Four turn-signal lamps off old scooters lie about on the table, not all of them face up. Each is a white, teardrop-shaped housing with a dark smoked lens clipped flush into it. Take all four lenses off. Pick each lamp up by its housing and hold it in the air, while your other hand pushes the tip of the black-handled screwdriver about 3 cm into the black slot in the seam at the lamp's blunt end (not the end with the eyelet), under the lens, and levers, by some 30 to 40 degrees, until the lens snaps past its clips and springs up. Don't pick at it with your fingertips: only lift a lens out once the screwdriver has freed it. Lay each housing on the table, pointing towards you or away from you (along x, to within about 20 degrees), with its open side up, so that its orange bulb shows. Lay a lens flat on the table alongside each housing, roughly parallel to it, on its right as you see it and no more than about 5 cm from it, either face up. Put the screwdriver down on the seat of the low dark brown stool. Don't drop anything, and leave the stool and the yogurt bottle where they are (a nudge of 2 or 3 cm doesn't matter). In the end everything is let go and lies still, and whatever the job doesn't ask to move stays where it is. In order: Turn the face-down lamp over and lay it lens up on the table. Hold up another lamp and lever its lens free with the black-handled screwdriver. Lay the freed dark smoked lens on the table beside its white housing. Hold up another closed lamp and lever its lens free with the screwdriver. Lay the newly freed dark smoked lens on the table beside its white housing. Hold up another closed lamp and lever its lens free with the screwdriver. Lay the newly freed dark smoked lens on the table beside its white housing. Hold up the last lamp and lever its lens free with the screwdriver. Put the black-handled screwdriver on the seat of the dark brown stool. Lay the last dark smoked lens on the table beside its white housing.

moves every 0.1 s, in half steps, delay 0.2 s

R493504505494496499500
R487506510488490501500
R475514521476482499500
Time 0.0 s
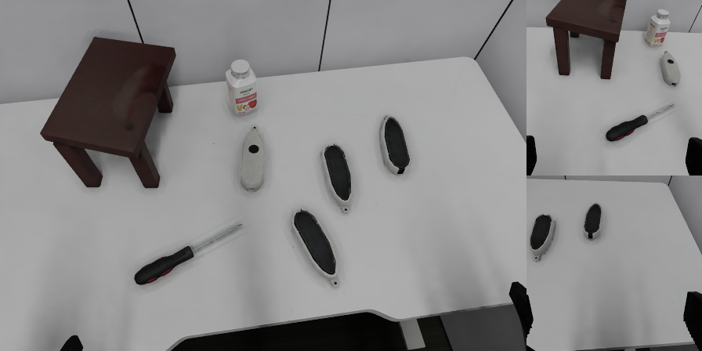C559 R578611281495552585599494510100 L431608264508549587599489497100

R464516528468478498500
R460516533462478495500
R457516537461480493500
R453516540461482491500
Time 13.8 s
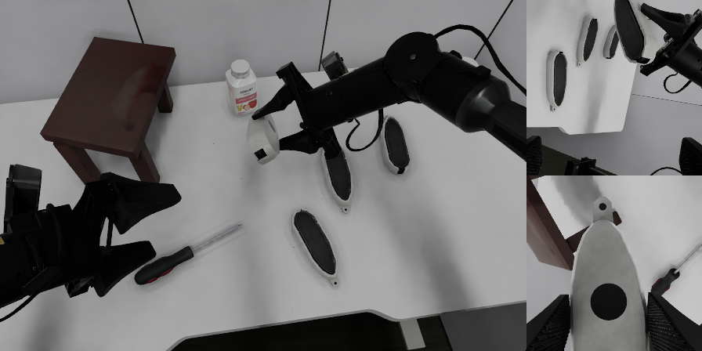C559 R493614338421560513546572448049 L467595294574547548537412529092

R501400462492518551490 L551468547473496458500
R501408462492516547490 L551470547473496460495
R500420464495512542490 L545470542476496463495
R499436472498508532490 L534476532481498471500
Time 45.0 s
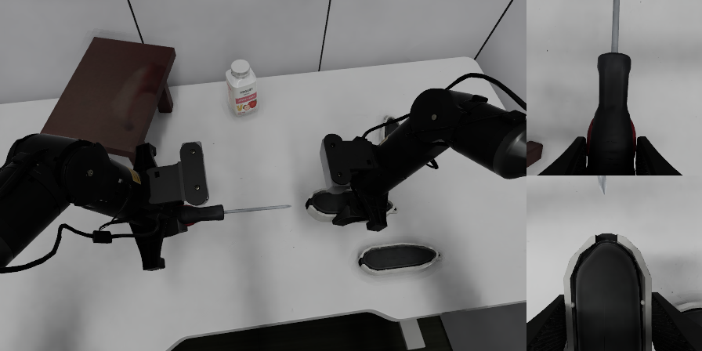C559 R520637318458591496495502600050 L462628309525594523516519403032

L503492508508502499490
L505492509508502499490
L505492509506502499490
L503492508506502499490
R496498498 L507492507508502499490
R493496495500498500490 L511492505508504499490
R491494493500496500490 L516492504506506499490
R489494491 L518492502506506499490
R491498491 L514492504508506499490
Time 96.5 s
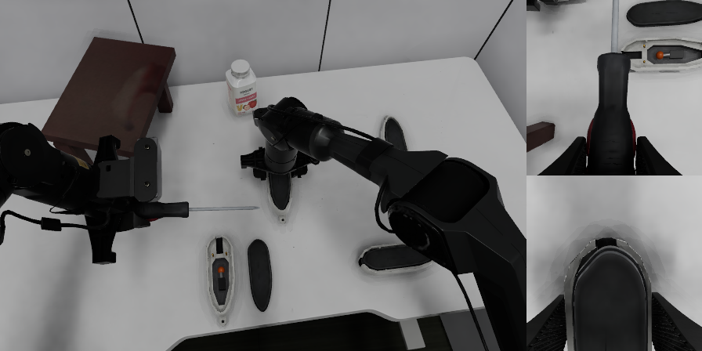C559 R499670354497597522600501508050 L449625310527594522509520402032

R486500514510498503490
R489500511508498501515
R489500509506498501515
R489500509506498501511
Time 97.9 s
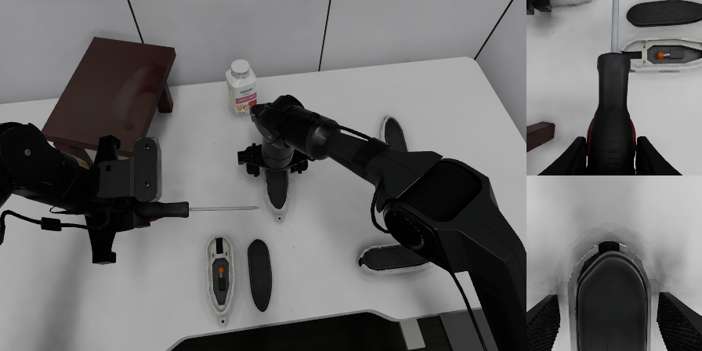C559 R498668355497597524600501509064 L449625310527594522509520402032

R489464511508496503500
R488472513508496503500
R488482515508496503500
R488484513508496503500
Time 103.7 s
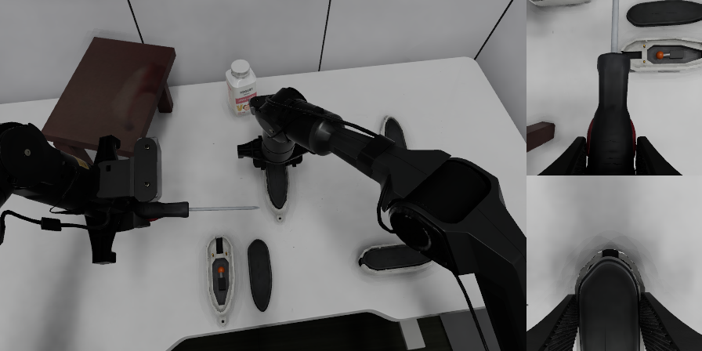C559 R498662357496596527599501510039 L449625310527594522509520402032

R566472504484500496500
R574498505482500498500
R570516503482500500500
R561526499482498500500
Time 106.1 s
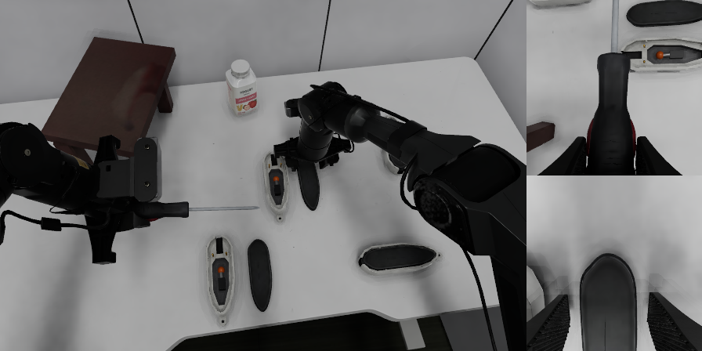C559 R515671359498599516599501510050 L449625310527594522509520402032

R500514496
R502512496
R500510496
R500506498
R500506498
R500506498
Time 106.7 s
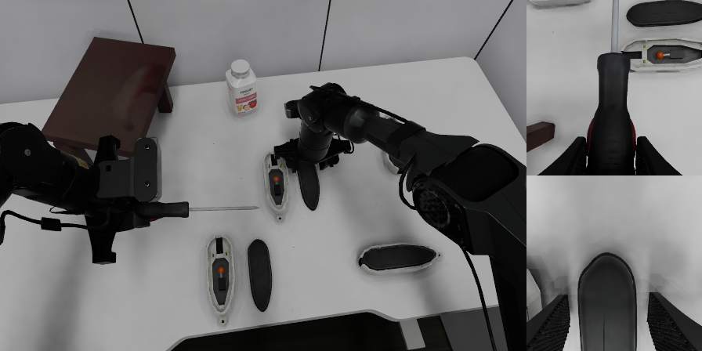C559 R515672358498599515599500510050 L449625310527594522509520402032

R500506498
R500506498
R500506498
R500506498
R500506498
R500506498
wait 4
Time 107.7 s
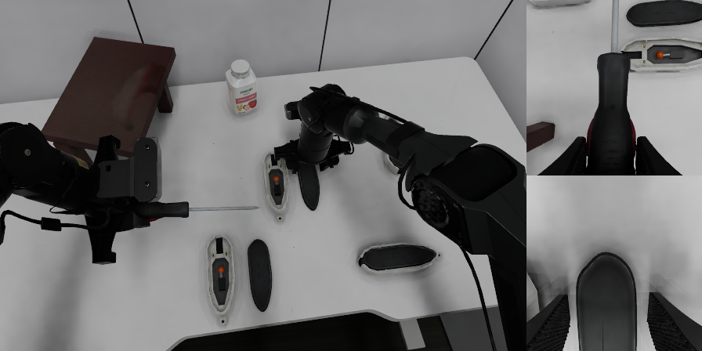C559 R515672358498599514599500511050 L449625310527594522509520402032

R500478500
R502456500
R510434487496488500500
R517414478496476500500
R522428468494464499500
R527454461494458499500
R530478453492454499505
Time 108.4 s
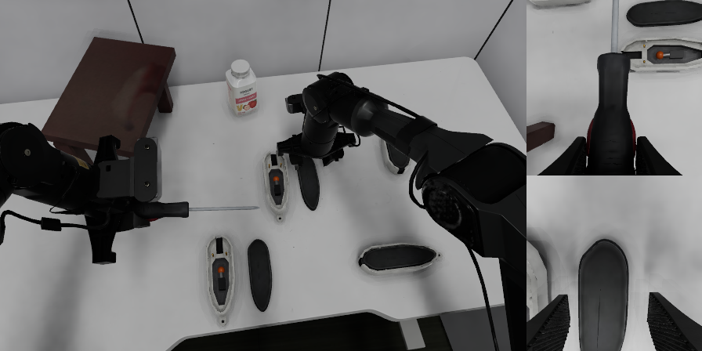C559 R517663356496599512598501521050 L449625310527594522509520402032

R530484451492452499505
R530482453494450501505
R527480457496450503500
R527480459497450506500
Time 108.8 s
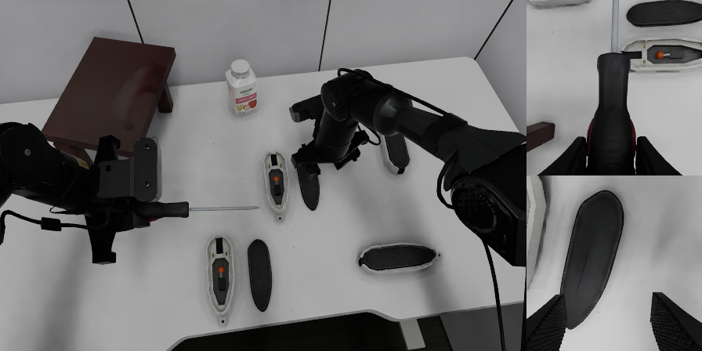C559 R522661348495600504589503546056 L449625310527594522509520402032

R527480459499450506500
R527480457501450506500
R527480457501452508500
R527480457501452508507
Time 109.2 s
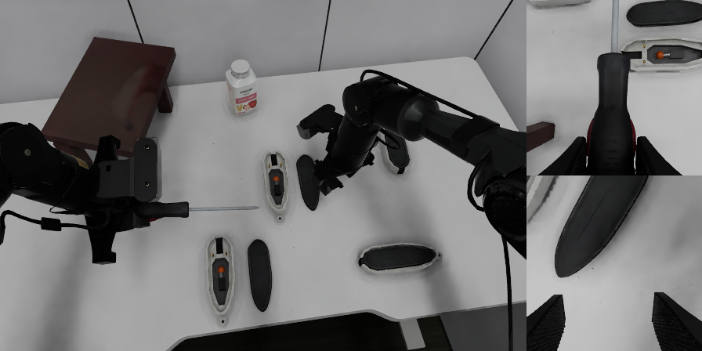C559 R528659340491600499570507571057 L449625310527594522509520402032

R527482457503452510507
R528482455505452511505
R528482455505450511500
R528482453507450511500
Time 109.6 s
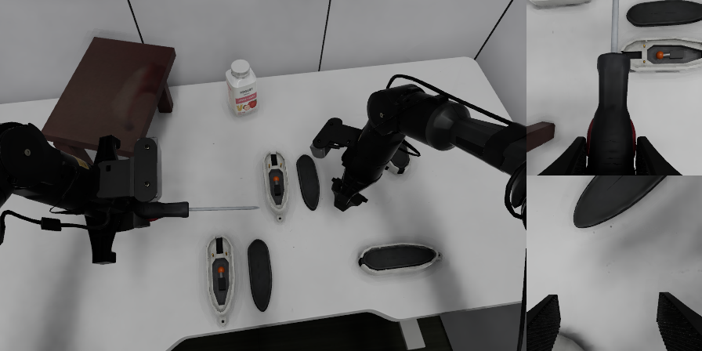C559 R533657333487599496552511585064 L449625310527594522509520402032

R530484453507452511500
R530484451509452511506
R532486452511452511506
R532486450512454514505
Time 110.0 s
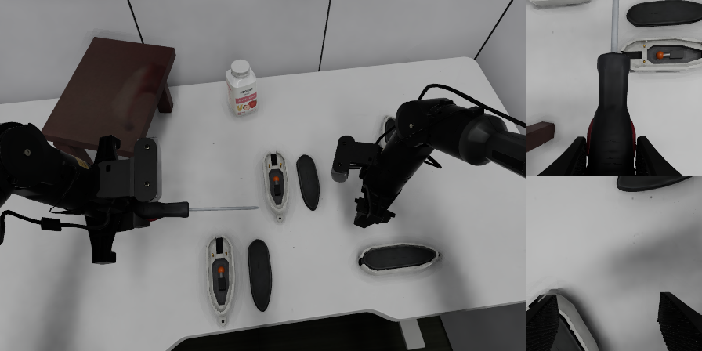C559 R538655325482598493526511596068 L449625310527594522509520402032

R535488448512454514500
R532492450513460512500
R528494455513466510500
R520496466511476507500
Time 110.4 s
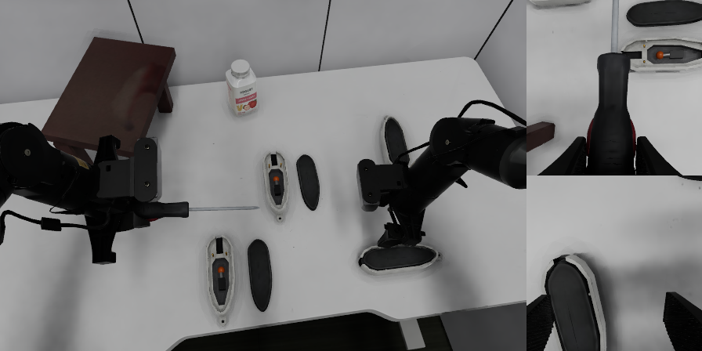C559 R544654316476597493500507600072 L449625310527594522509520402032

R515500476507486505500
R513504479504492502500
R510506483
R508506485
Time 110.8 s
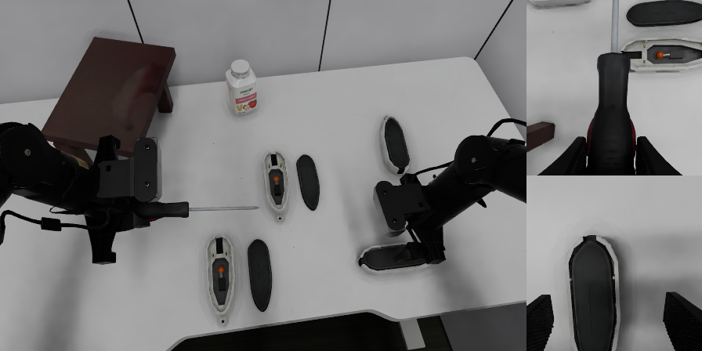C559 R547655311474596494489503599072 L449625310527594522509520402032

R508504487504498502500
R505502489
R505502489
R505504489
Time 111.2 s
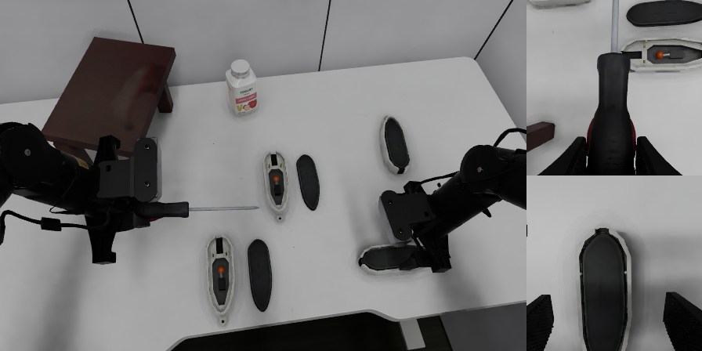C559 R549656309474596495488502599072 L449625310527594522509520402032

R503502490
R501500494
R500496498
R500496498
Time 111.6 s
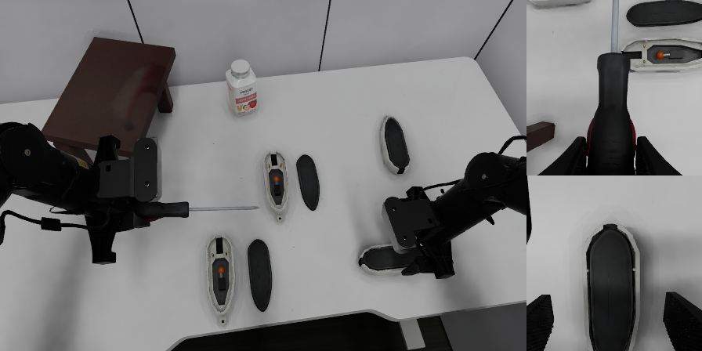C559 R550657308474596495488502599072 L449625310527594522509520402032

R498496498
R498496498
R498496498
R498496498
R498496498
R498496498
R498496498
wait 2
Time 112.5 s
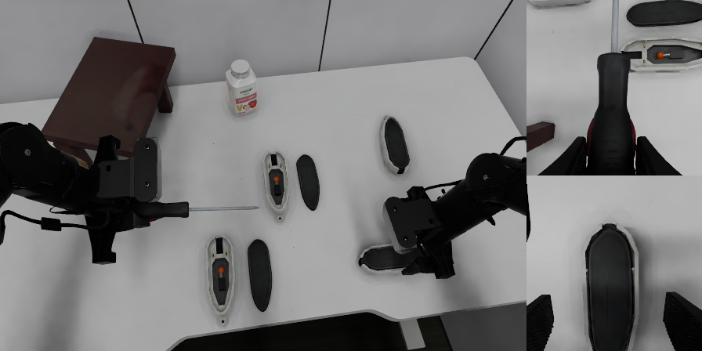C559 R550657308473596496488501599072 L449625310527594522509520402032

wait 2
R496516500
R492532499498498500500
R488546501
R488552501498496500500
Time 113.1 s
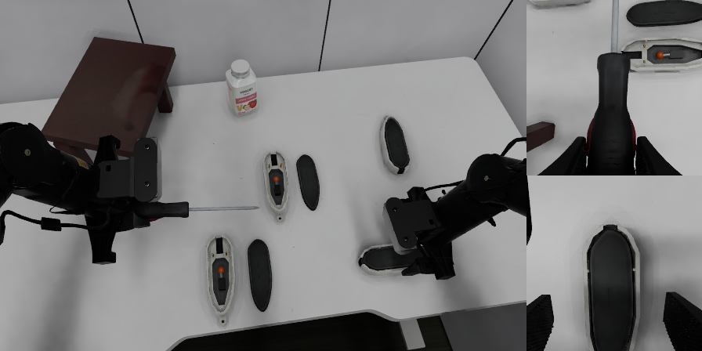C559 R549658308473596496489501599072 L449625310527594522509520402032

R490548499
R492534499
R494530497
R494526497
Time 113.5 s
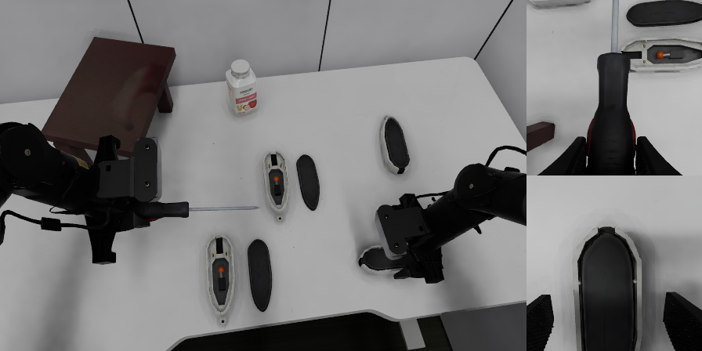C559 R548665308473596497488500599072 L449625310527594522509520402032

R495526495
R495526495
R497522496
R497522496
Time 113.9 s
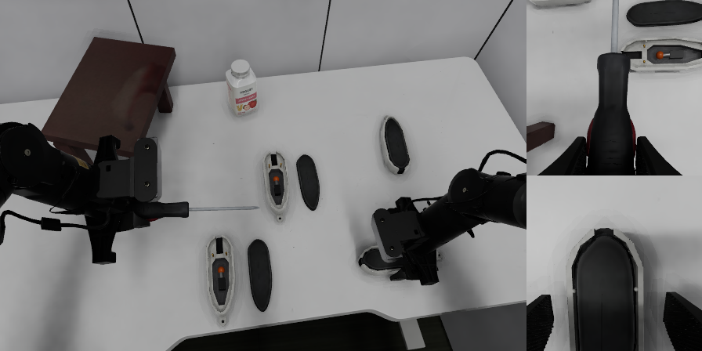C559 R548668308473596497488500599072 L449625310527594522509520402032

R497522496
R497518496
R497512496
R499508494498496498463
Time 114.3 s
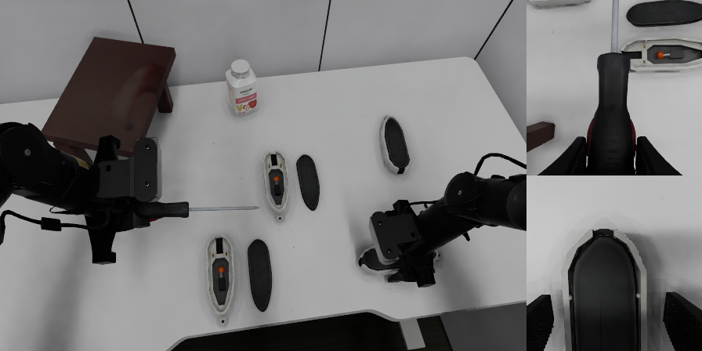C559 R547670308473596497488500599072 L449625310527594522509520402032

R499508494498496498463
R499508494498496498477
R499508496498498498487
R499508494498498498487
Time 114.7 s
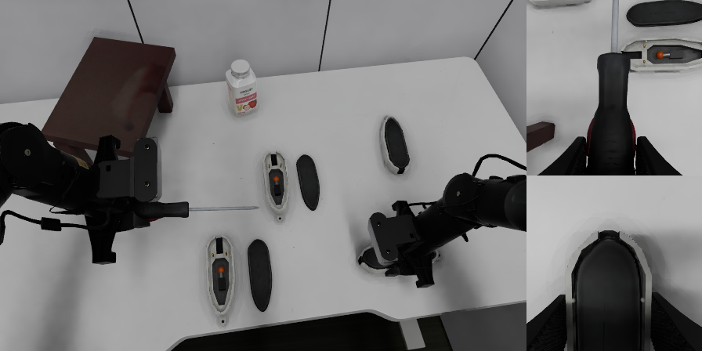C559 R547670308473596497488500599049 L449625310527594522509520402032

R499508494498498500487
R499508494
R501508494
R499508494
R499508494
R499508494
R501508494
R501508494
R499508494
R497486494
R495464495
R484440500498500502490 L510500497502498500490
R475420507 L521498497502496498490
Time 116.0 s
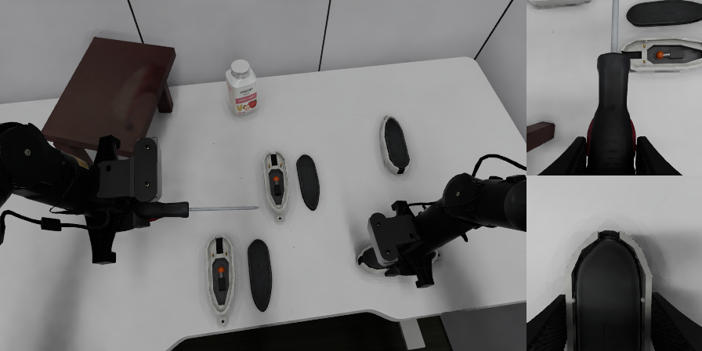C559 R547669308472596497488500599049 L449625310527594522509520402032

R468410512500498504490 L527498497
R460412513501498506490 L532500498502494496490
R454418514501500508490 L538502499502494496490
R447420518501500508490 L542504499505492495490
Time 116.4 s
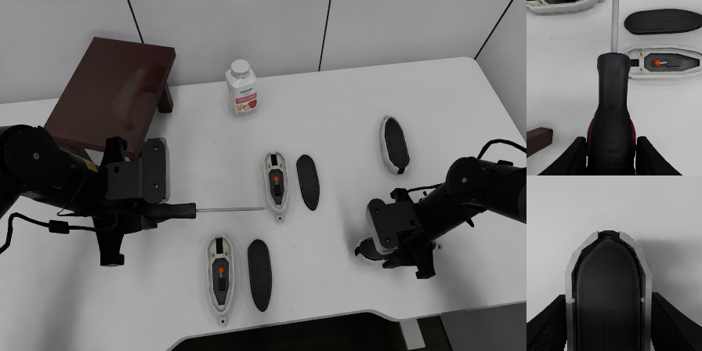C559 R542657309470595496487500599049 L453625309528594522510520402032

R462442513 L528504501504494497490
R460444513499502508490 L518512502502494498490
R454440514499502510490 L512520503
R443430519499502512490 L512526503
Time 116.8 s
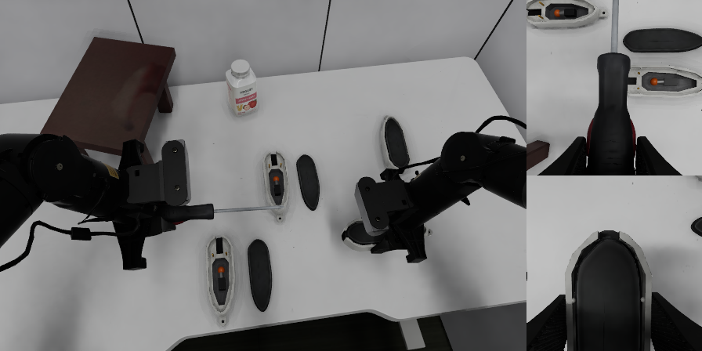C559 R535648311466594496487499599049 L459625308529593523512521403032

R456446513499502508490 L508522503
R460454511497502508490 L505518505
R463462509495502507490 L501518504
R460460511497502508490 L501518504
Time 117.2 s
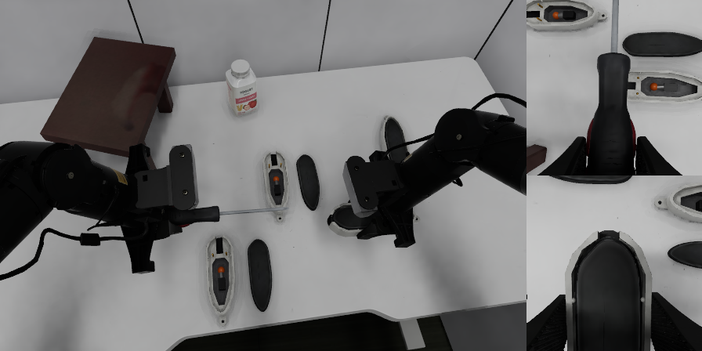C559 R528639314462592497487498599049 L461627308529593524513521403032

R463466509497502508490 L501518504
R467480508 L501514504
R471492508 L500512504
R475498509 L500510504
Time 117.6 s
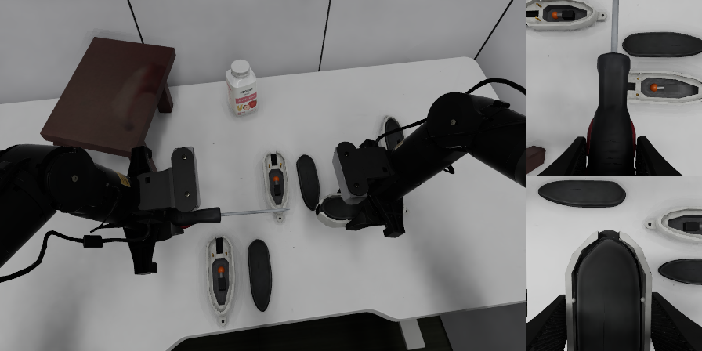C559 R523635316458591496488499599049 L461628308529593524513521403032

R475498509 L500510504
R477496509500502504490 L500510504
R479498509 L500510504
R480502512 L500510504
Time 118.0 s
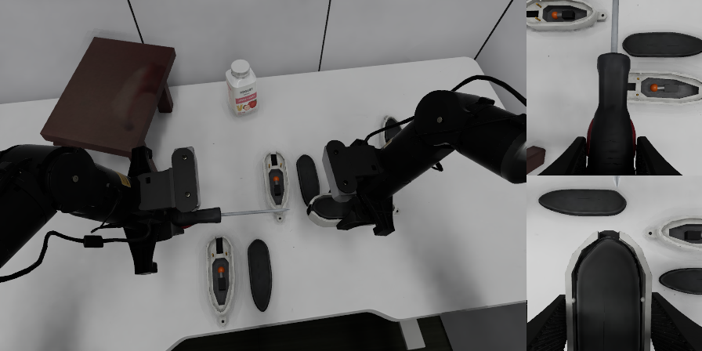C559 R520636316459591494487501599049 L461628308529593524513521403032

R484500512 L500510502
R486496512 L500506502
R491494511
R491492509
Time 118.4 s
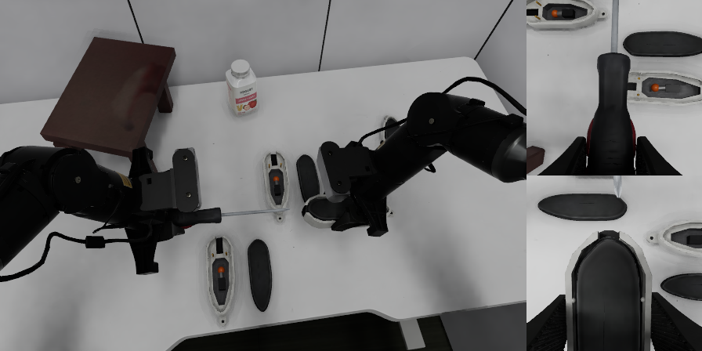C559 R519637316458591493488502599049 L461629309529593524514521403032

R491492509
R491492509
R491492509
R491492509
R491492509
R493492507
R498496504
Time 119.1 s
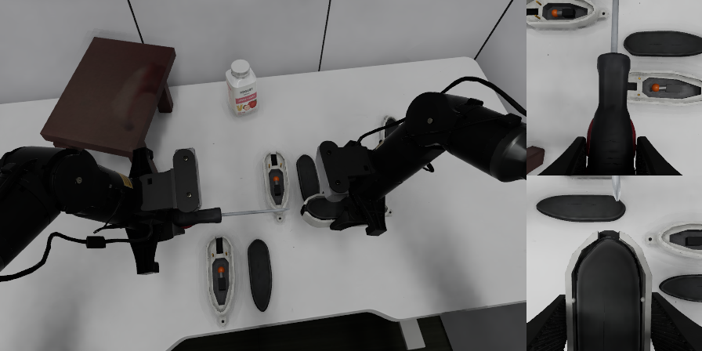C559 R518637317458590494488501599049 L461629309529593524514521403032

R500498502
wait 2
R498500500 L502500498
R496502498500498500490 L504500497500502498490
R494502497 L506500497
R495504495 L506500497
R496502498 L506498497
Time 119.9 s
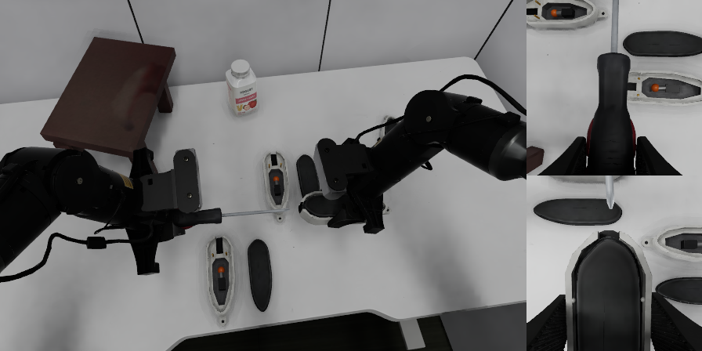C559 R517637317457590494488501599049 L461629308529593524514521403032

L506498499
L504496499
L504496499
L504496499
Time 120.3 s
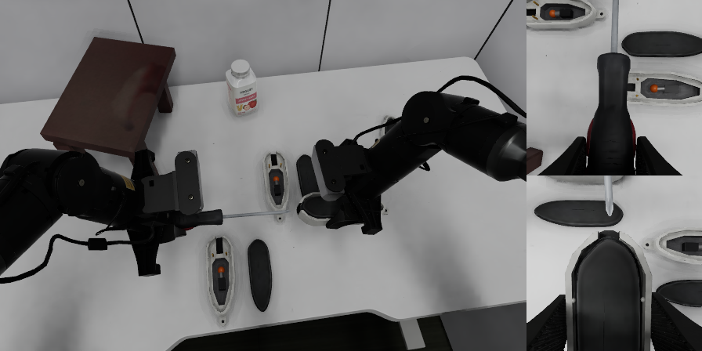C559 R517637317457590494487500599049 L462629308529593524513521403032

L504496499
L504496499
L502496498
L502496500
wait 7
R500502498 L500498500
R500504498 L502498498
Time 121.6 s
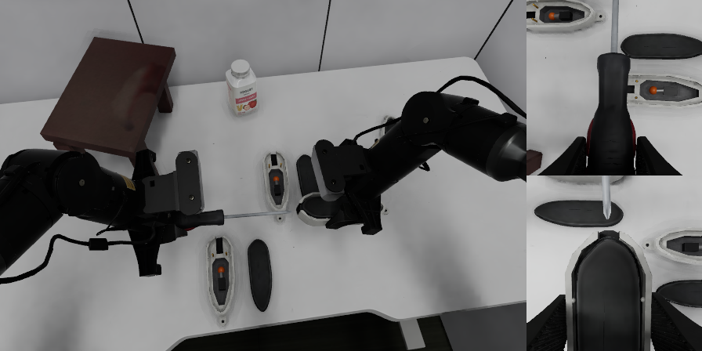C559 R517637317457590494487500599049 L462629308530592524513521403032

R498504498 L502498498500502500490
R498504498
hold
hold
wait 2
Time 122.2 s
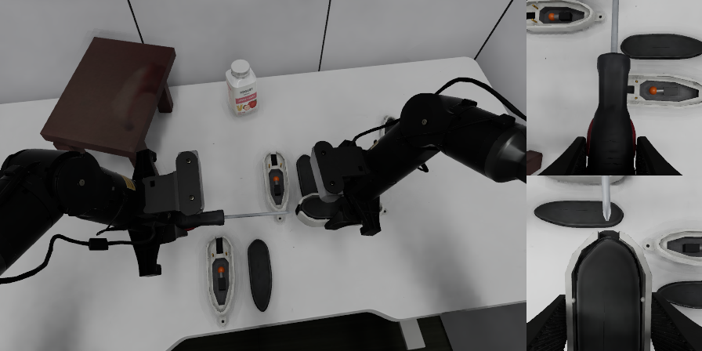C559 R516637316457590494487500599049 L462629308530592524512521403032

R503488488502496500490 L504490482498496498490
R506476481504492500490 L508482467497492494490
R510456467508488503490 L511474441496486487490
R515440458511484505490 L513474425492482485490
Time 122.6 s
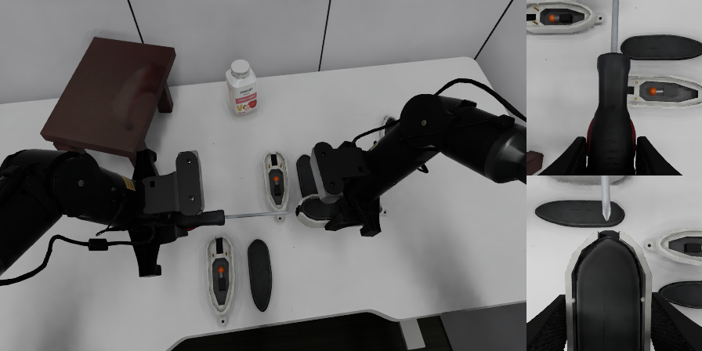C559 R517637316457590494487500599049 L463627307531592525514522403032

R516444456512484503490 L511478427492482485490
R515450458512484503490 L510482433492484487490
R515460462510486501490 L509488443491486489490
R516466468510488501490 L508494451493488489490
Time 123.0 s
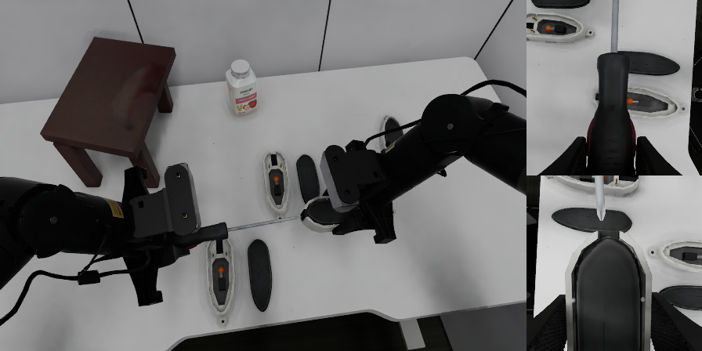C559 R518629310454589497481494598049 L465622296536589527524519405032

R513474473508490501490 L505498460493490491490
R513486477506490499490 L504506468495494493490
R512496481504492499490 L503512474497496496490
R510502483504494499490 L503516478
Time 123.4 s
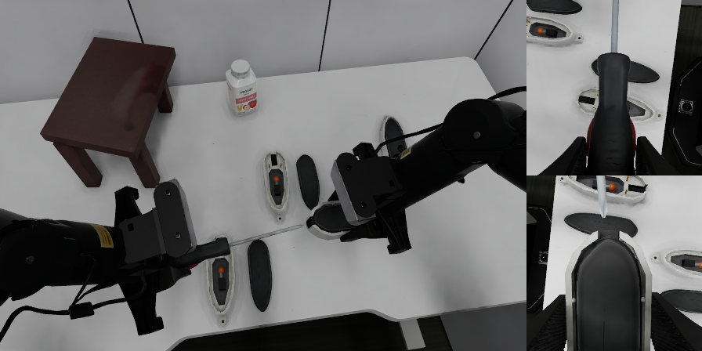C559 R519625306453588498477489597049 L466620290540588527529516406032

R510504485504494499490 L504516482498496498490
R508502487504494500490 L503512488
R507502493506496501490 L503514492
R504504497506498501490 L500516496
